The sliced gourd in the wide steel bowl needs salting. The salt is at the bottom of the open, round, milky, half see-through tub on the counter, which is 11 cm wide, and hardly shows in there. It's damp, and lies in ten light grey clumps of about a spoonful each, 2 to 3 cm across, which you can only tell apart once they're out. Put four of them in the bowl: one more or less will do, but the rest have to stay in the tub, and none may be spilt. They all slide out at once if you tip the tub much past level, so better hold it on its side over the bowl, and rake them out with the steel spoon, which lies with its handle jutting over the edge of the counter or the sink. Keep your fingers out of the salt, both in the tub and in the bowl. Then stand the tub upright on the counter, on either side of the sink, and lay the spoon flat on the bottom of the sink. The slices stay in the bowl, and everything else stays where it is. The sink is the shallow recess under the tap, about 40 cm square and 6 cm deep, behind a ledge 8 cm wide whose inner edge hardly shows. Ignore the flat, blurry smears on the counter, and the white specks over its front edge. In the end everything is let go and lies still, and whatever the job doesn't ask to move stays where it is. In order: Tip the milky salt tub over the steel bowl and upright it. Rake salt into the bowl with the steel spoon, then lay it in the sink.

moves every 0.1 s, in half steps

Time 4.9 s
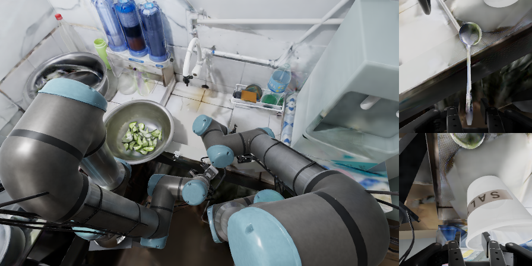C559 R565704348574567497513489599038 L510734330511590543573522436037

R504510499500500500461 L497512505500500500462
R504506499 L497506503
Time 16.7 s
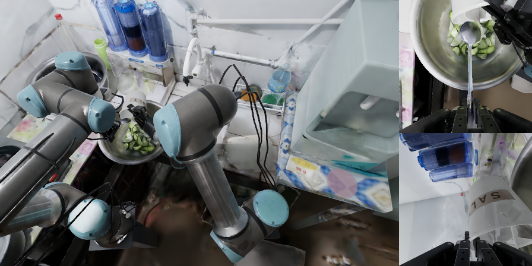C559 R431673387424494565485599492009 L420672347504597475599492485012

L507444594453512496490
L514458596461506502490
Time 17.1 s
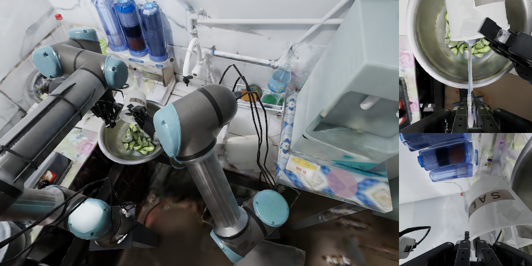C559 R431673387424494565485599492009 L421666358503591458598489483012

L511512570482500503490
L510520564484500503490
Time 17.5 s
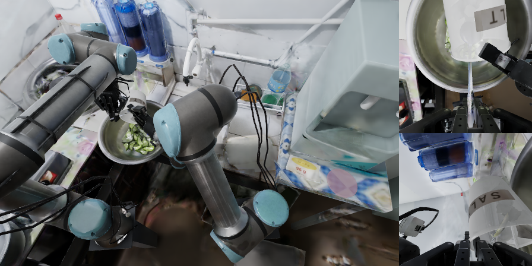C559 R431673387424494565485599492009 L422668365501588452598489484012

L506520511494500502490
L504520486
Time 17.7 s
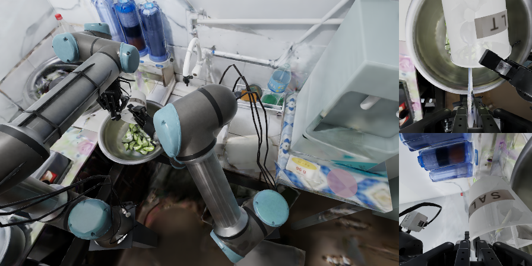C559 R431673387424494565485599492009 L423669367501587450598490484012

L503520463
L504522446
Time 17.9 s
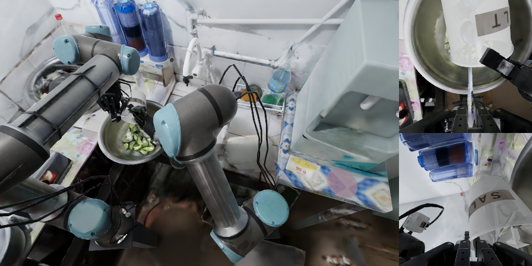C559 R431673387424494565485599492009 L423671365501587450598490484012

L505520436
L505520429
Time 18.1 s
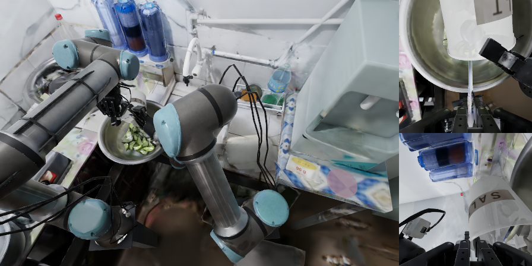C559 R431673387424494565485599492009 L423672361501587450598490484012

L506522427504498501490
L506526427509494501490
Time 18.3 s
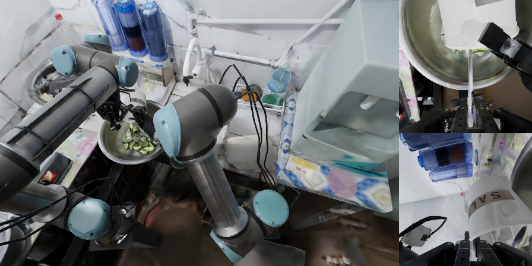C559 R431673387424494565485599492009 L423673357501587450598490484012

L509534430531486505490
L513542433551476509490
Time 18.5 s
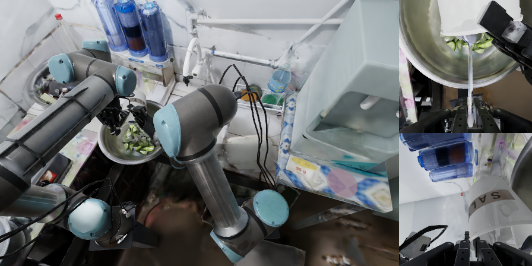C559 R431673387424494565485599492009 L424675352501589454599492486012

L516552436573466513490
L516558438591460515490
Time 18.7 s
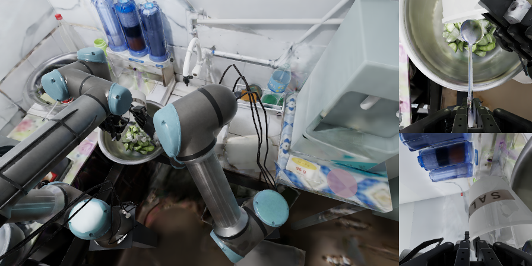C559 R431673387424494565485599492009 L424678348500594467600496491012

L517560442600456517490
L519562446603454516490
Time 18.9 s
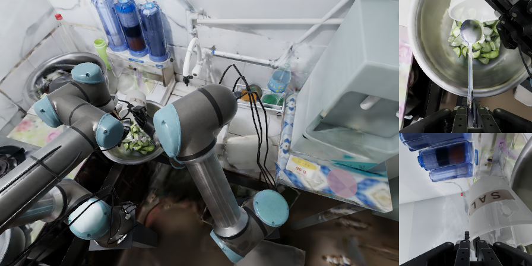C559 R431673387424494565485599492009 L425681344498599487600502499012

L517552459588460512490
L514544471573466506490
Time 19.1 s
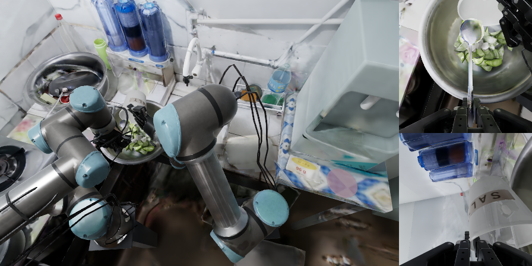C559 R431673387424494565485599492009 L426684340494600506599506509012

L512530486549478501490
L508520493532486501490
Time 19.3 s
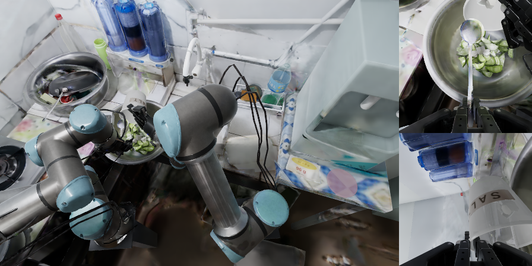C559 R431673387424494565485599492009 L427686339492598518599505515012

L506510498516494499490
L502506499508496500490
